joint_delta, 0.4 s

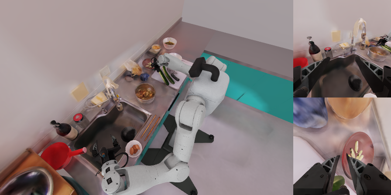R joints -71 -57 83 -82 -46 33 59, 550 -384 32, 55 -12 -82, 65 -55 52, 26. L joints 109 -47 -148 -86 -23 22 -82, 356 501 264, 82 -49 -29, -51 -86 1, 82. Camera 24 552 993, 31 -48 -82, -84 -54 -1

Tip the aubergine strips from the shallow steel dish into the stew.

R505495495513494497487474
